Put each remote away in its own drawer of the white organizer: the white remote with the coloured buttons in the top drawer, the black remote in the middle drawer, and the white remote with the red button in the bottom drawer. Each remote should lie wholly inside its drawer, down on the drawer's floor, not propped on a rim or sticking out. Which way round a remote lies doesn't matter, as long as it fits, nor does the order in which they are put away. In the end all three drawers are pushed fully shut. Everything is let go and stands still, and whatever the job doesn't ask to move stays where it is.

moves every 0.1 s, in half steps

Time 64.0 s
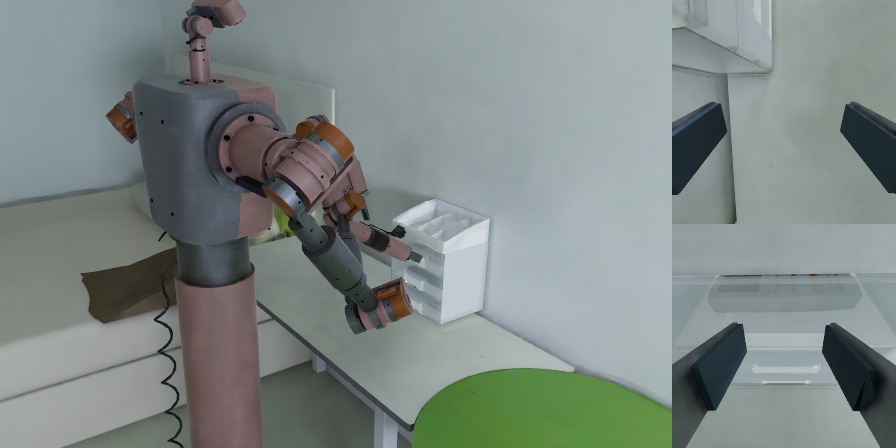C521 R552670649571551549557501417052e515655535 L513659675532594491420522444078e426634703

R505496504
R472476481501500498525
R441452459501500498525
R427444451502500501507
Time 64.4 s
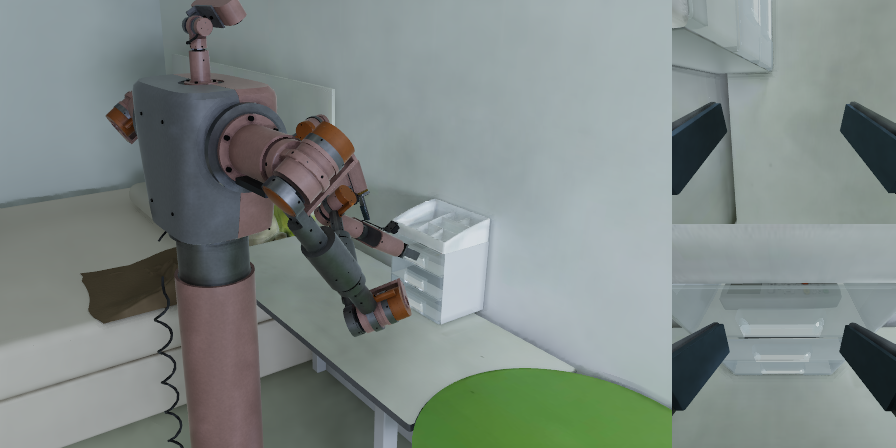C521 R546664643572550549556500417077e514656534 L513659675532594491420522444078e426634703

R426444452
R456466475e494502501
R486490495e508498503
hold
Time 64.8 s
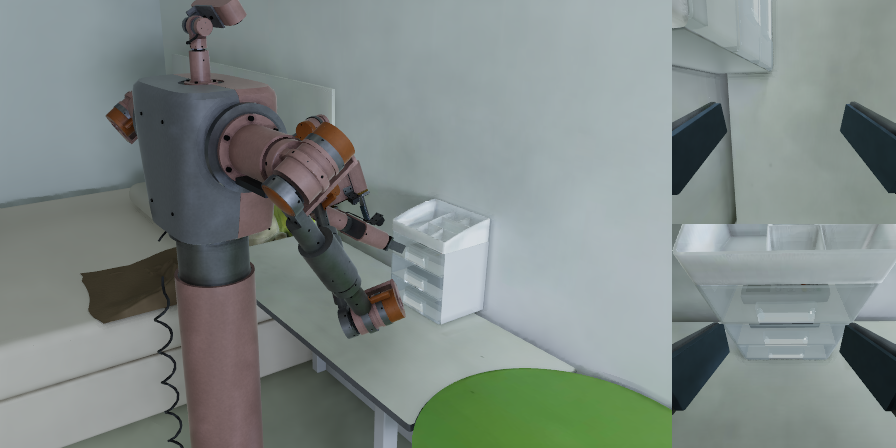C521 R538658639571550549557501418077e512657533 L513659675532594491420522444078e426634703

hold
hold
hold
hold
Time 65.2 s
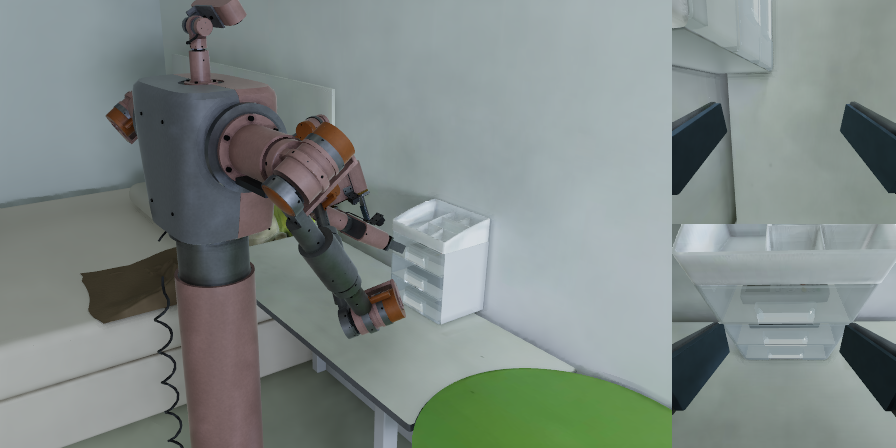C521 R538658639571550549557501418077e512657533 L513659675532594491420522444078e426634703

hold
hold
hold
hold
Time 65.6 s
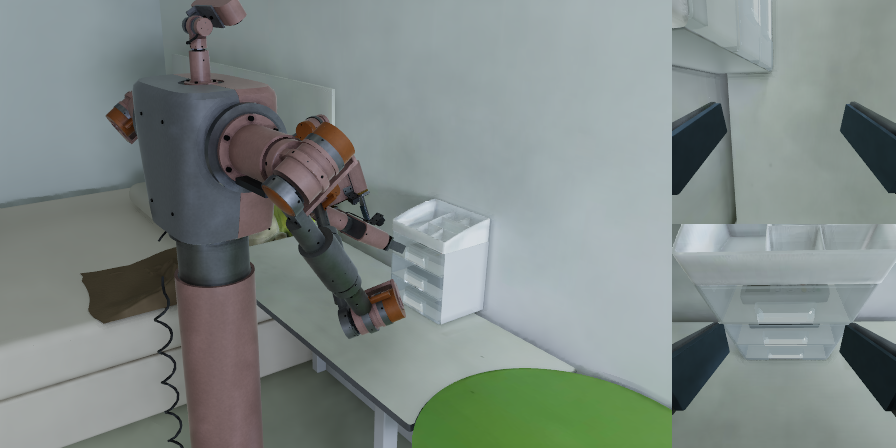C521 R538658639571550549557501418077e512657533 L513659675532594491420522444078e426634703

hold
hold
hold
hold
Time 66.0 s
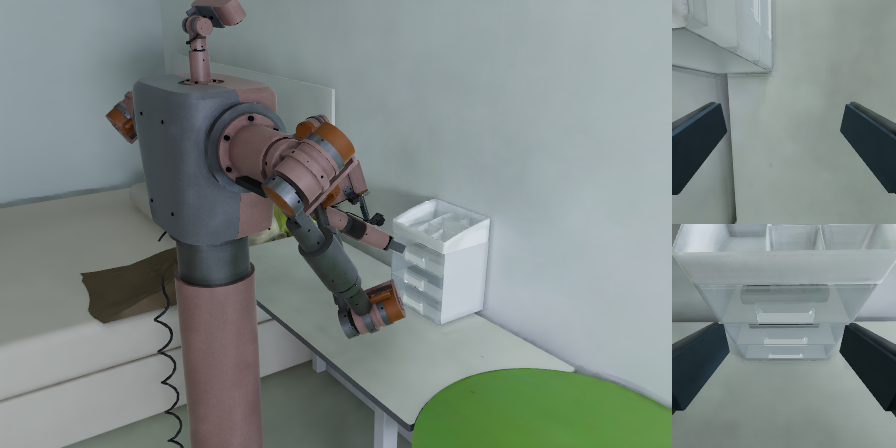C521 R538658639571550549557501418077e512657533 L513659675532594491420522444078e426634703

done
